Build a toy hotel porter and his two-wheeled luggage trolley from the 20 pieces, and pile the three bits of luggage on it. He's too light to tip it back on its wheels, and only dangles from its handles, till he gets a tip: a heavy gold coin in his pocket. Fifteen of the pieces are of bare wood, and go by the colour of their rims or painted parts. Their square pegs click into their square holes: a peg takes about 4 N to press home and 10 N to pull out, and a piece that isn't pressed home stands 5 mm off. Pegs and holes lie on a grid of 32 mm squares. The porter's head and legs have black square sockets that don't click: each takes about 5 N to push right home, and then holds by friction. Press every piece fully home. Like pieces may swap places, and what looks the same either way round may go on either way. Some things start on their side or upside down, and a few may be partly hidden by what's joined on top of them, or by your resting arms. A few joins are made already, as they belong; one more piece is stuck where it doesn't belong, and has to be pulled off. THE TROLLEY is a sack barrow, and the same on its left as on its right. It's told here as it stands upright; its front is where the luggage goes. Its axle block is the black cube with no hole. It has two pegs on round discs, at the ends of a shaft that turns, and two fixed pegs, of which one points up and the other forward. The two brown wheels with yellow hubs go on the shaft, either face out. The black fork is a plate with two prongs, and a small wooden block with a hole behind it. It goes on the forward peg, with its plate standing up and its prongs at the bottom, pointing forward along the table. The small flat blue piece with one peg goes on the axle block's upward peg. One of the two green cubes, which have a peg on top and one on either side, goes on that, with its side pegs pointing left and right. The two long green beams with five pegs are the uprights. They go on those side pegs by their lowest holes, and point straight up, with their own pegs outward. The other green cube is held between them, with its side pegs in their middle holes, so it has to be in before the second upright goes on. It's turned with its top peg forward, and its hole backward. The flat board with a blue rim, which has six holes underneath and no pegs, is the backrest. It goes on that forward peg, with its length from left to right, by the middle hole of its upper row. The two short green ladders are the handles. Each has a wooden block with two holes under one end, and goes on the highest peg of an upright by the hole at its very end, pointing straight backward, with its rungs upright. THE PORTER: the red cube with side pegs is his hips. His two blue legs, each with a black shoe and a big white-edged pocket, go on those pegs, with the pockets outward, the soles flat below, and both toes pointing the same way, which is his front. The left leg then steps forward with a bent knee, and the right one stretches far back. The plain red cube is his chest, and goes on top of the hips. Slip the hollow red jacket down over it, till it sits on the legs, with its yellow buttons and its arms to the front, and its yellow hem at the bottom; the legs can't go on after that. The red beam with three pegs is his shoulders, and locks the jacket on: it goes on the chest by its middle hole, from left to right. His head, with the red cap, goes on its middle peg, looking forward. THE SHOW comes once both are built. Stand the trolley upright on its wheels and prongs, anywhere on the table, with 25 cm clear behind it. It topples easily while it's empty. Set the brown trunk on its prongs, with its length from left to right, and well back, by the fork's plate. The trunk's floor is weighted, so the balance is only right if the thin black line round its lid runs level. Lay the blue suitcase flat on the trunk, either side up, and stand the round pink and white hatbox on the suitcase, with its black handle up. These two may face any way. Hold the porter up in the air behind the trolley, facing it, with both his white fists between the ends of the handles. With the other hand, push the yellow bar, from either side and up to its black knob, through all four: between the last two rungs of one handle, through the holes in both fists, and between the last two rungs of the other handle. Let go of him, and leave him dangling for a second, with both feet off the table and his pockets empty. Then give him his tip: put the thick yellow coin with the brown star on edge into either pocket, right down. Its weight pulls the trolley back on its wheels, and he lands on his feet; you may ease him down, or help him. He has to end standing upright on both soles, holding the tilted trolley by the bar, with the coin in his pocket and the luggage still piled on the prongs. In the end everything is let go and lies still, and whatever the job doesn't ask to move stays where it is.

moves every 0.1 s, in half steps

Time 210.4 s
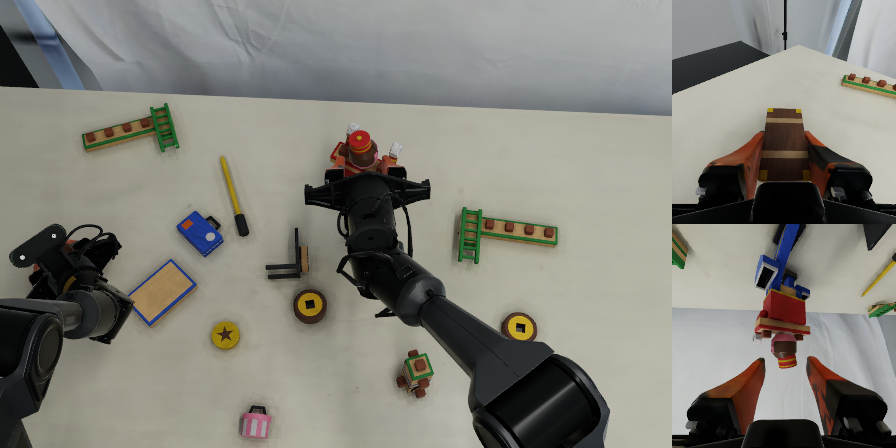C562 R509696378497550587400506493056 L389734360441556558573506568048

L503486522512500503490
L505486522512500503490
L505482520510502503490
L505482518508502504490
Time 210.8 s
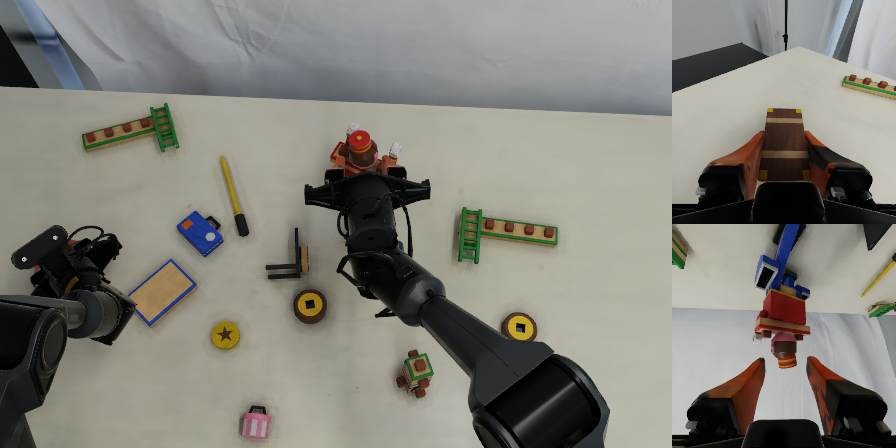C562 R509696378497550587400506493056 L389734360440555559572505569048

L505482518508502504490
L505482516508502502490
L507480516508502502490
L505480516508502502490
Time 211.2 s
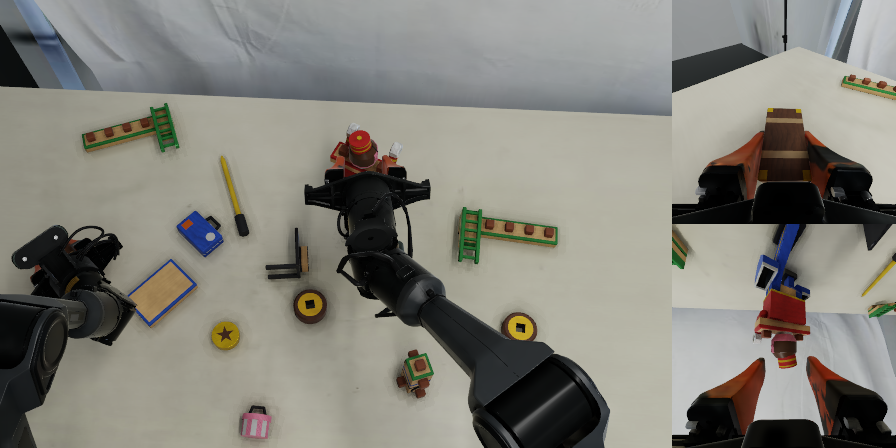C562 R509696378497550587400506493056 L389734361440554559573505569048

L505482516506502502490
L503484512506500502490
L502486508
L500490504
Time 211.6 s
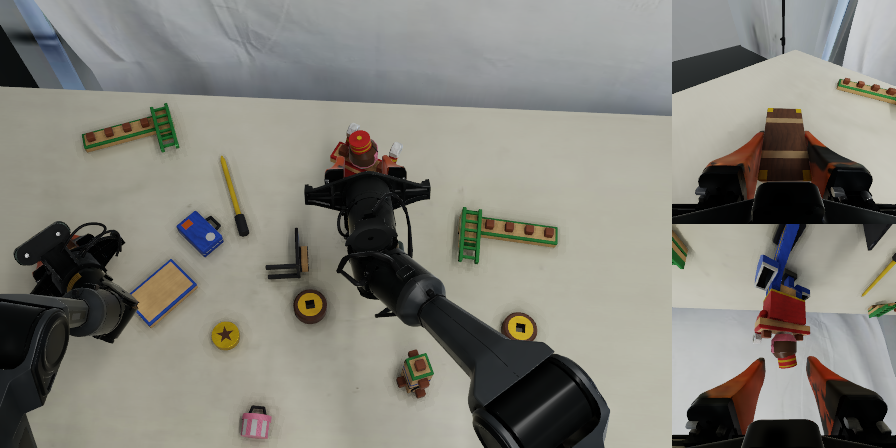C562 R509696378497550587400506493056 L390733362441553561573504568048

L498492502
L498494500
L498496500
hold
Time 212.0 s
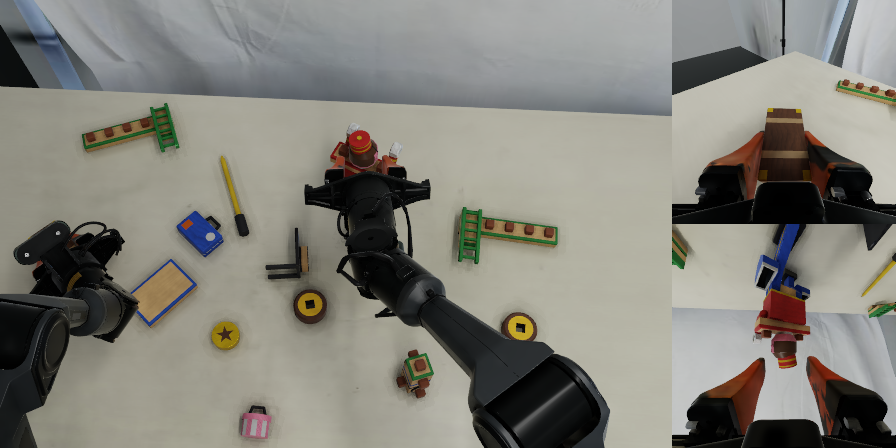C562 R509696378497550587400506493056 L390733363440552561573504568048

L500504500504500500490
L500510500508500502490
L500510500506500502490
L502518496
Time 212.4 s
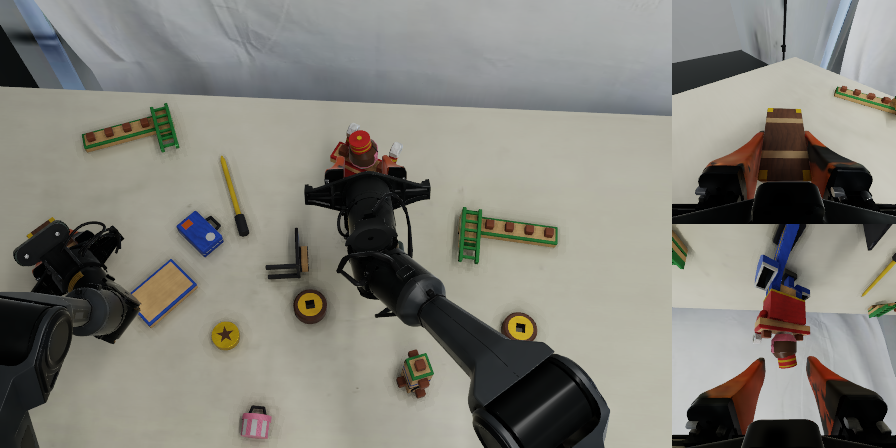C562 R509696378497550587400506493056 L389732364439549563572501569048

L502522494
L502522492
L502520492
L502518494
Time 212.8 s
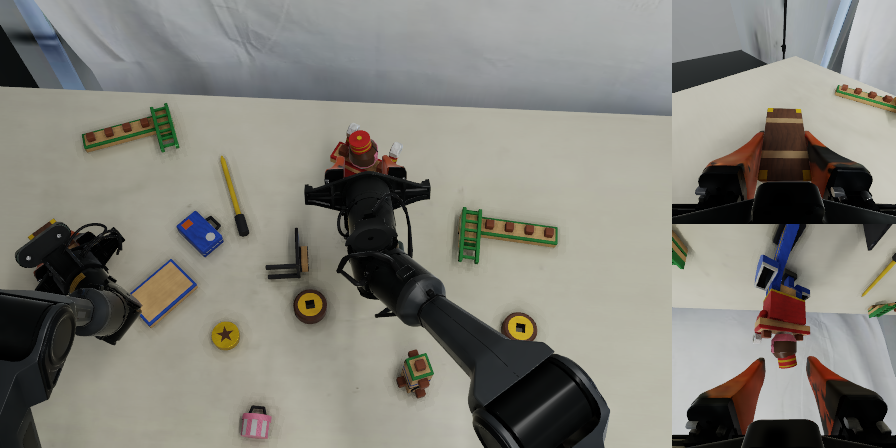C562 R509696378497550587400506493056 L389733363439549563572501569048

L502516494
L502516492496502500516
L502514494496502500516
L502514494496502500514
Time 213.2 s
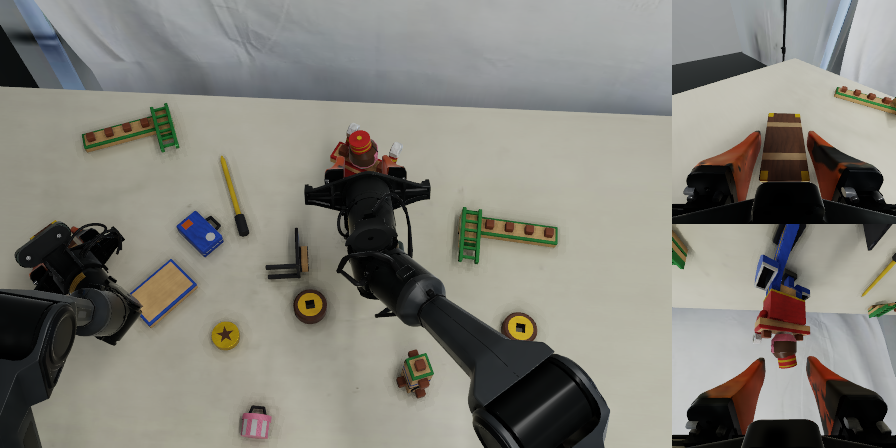C562 R509696378497550587400506493056 L389732364439547563572501569062

L502518492494502498500
L503520490494502498500
L501518490494502498500
L502514494
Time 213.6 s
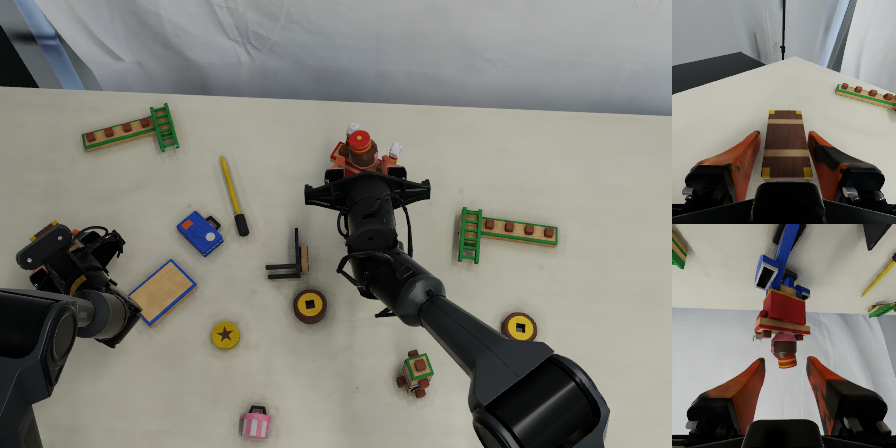C562 R509696378497550587400506493056 L389734363439548563573502568063

L502508498
L502506498
L502504498
hold
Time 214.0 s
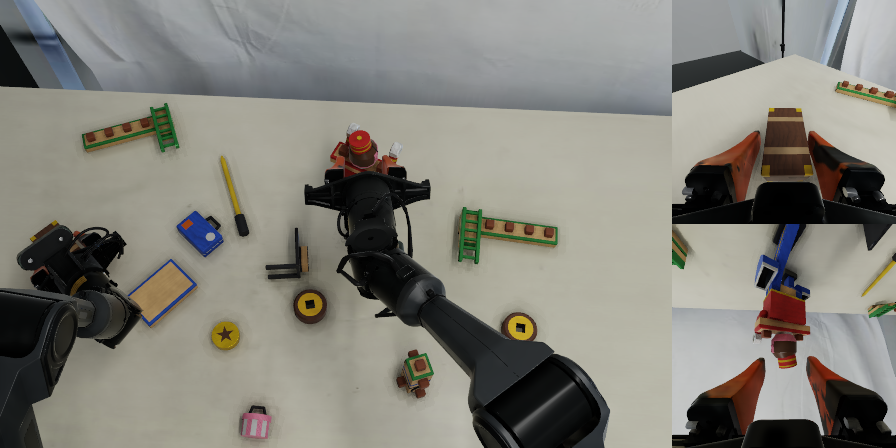C562 R509696378497550587400506493056 L390734363440549563573502568063

hold
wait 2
L509492487
L521482475
L542470466502502496500
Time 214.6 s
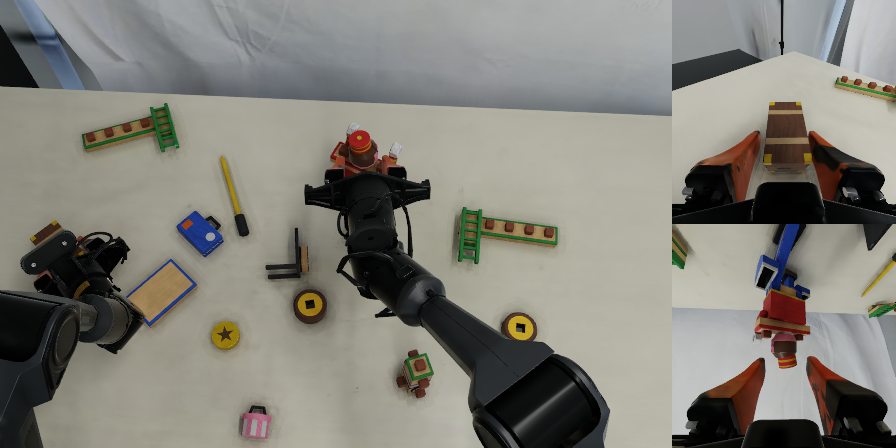C562 R509696378497550587400506493056 L392734360441550563574503567063

L558456463504504492500
L558456467503504490500
L565468488501514482500
L575478508501522474500
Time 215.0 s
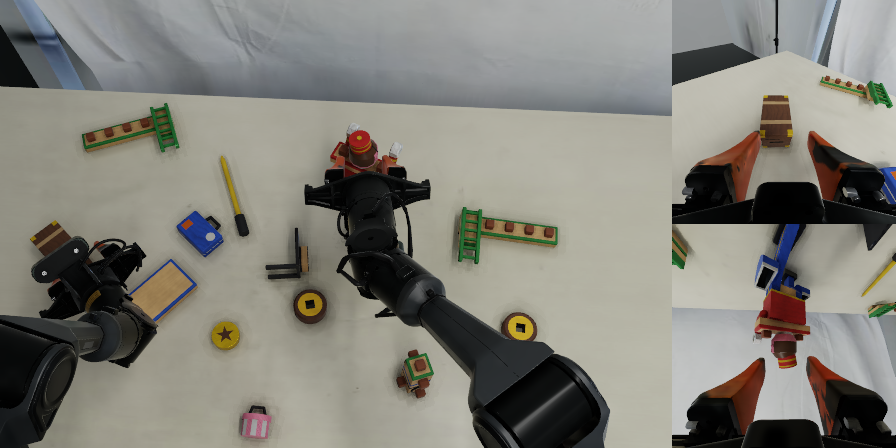C562 R509696378497550587400506493056 L402729356447554566577497564063

L559486515501520480500
L565490523499524478500
L574488528499528476500
L590484531497534472500
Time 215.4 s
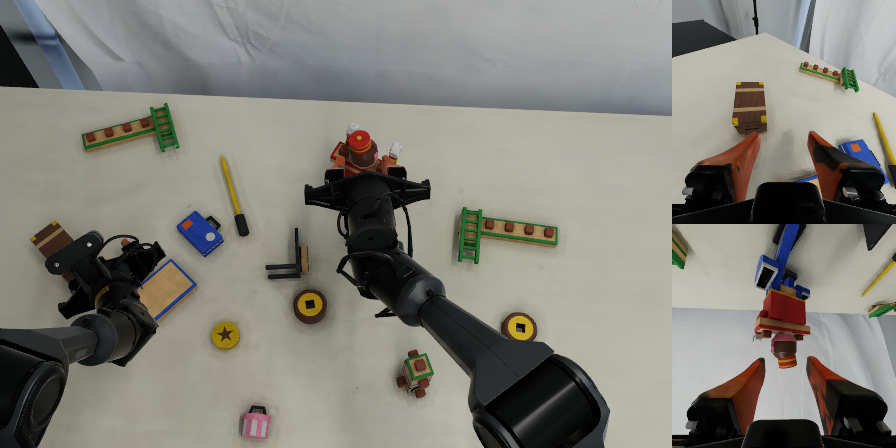C562 R509696378497550587400506493056 L412730358464562570584489553063

L596480533496538470500
L572480526499526478500
L571482518497528482500
L577480514495530482500
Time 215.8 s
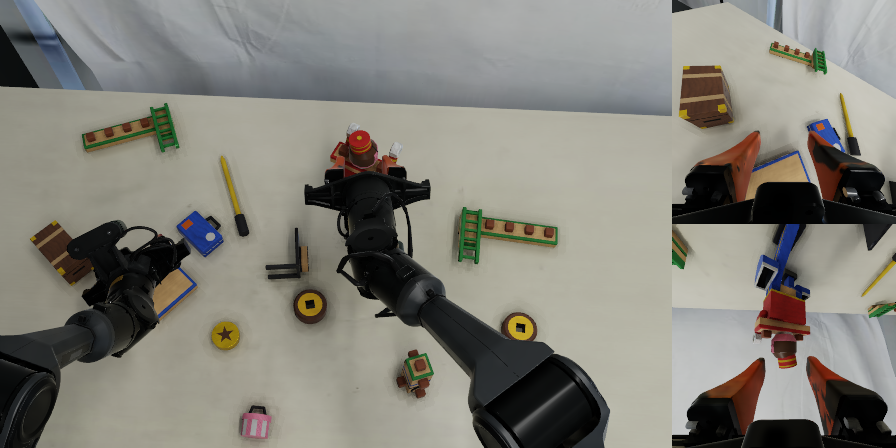C562 R509696378497550587400506493056 L425730361484569571590481539063

L567478512497526484500
L572478506495528486500
L578480502491532486500
L564480503493526488500
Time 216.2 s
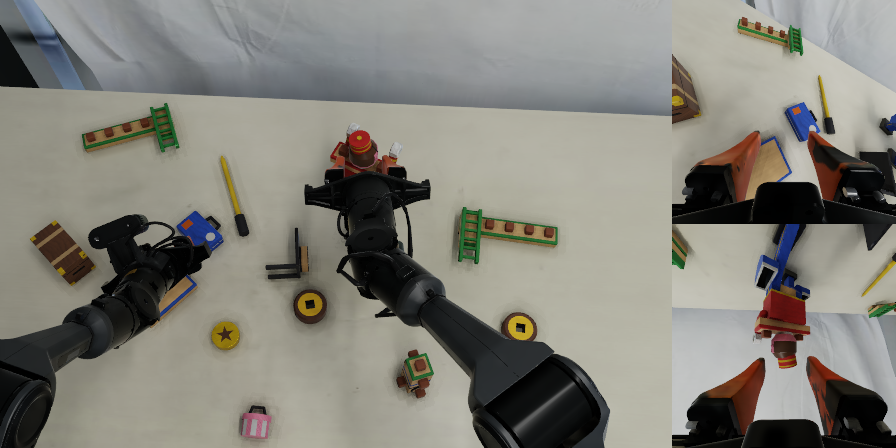C562 R509696378497550587400506493056 L436730360501574567594476526063

L568480494491528488500
L575480488487532491500
L581482476484538493500
L582482468480542495500
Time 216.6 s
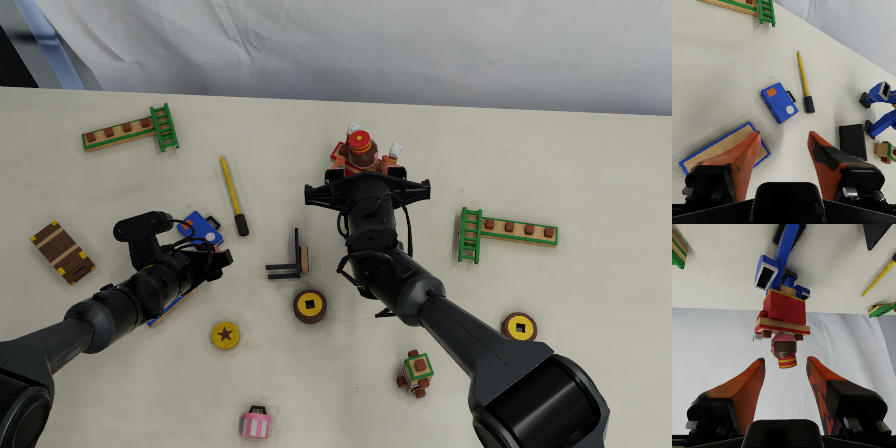C562 R509696378497550587400506493056 L447730357516580558595473512063

L572484460478542499500
L564484457476540503500
L551486451474538507500
L541488448475538511500
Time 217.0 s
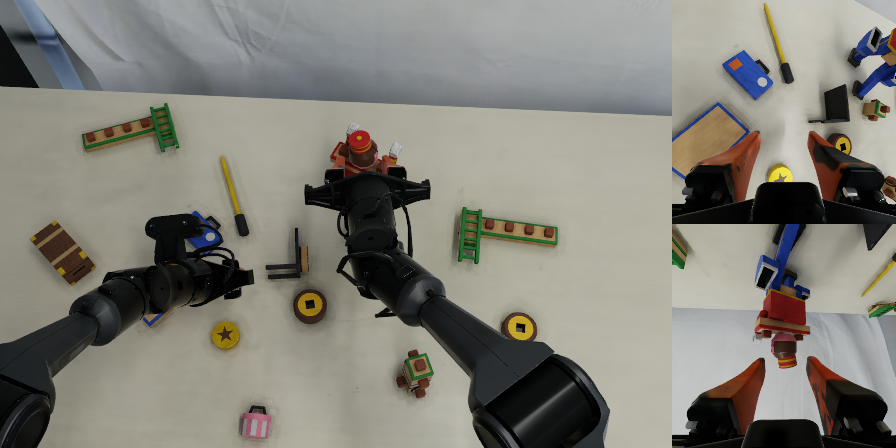C562 R509696378497550587400506493056 L456731348525589539597475494063

L531488446475536515500
L523488447475534517500
L513488447475530519500
L505490450477530523500
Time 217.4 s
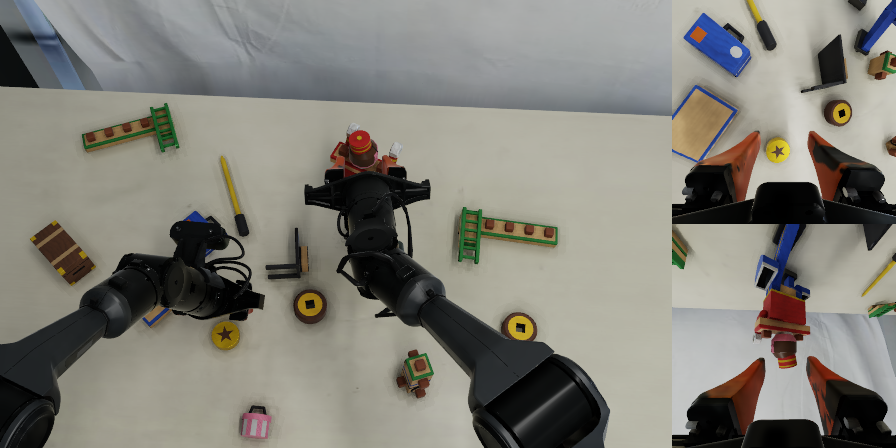C562 R509696378497550587400506493056 L459731339521596519596483479063

L497492452477528527500
L494492456479526527500
L492494470485516521500
L491494476487514519500
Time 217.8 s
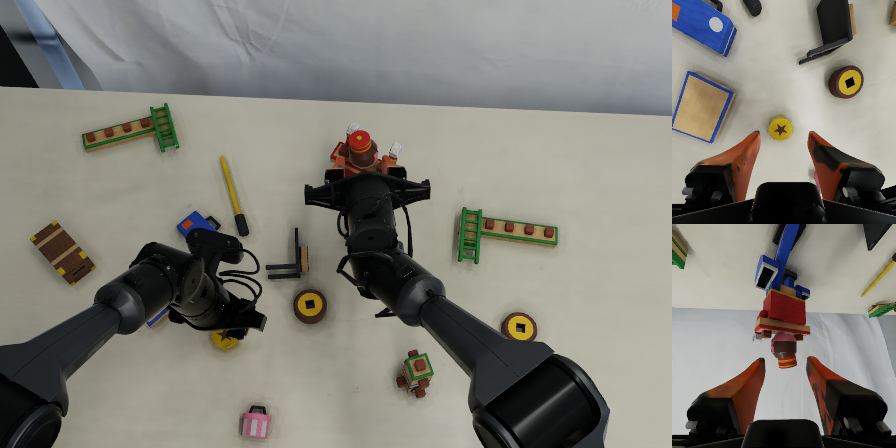C562 R509696378497550587400506493056 L458731332509599506594493467063

L491494482487512519500
L493494484489512519500
L495494488491508515500
L498500494496504508500
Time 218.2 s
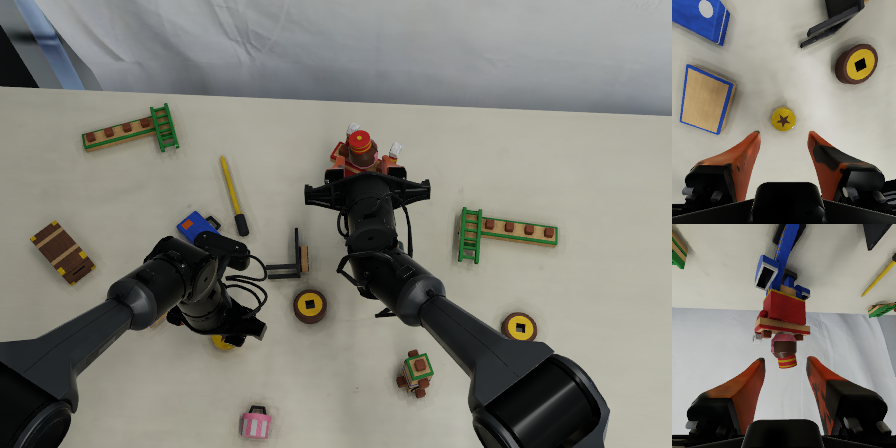C562 R509696378497550587400506493056 L457731329500600500592500462063

L500506498498502504500
L502510500498502504500
L502514500
L502510500
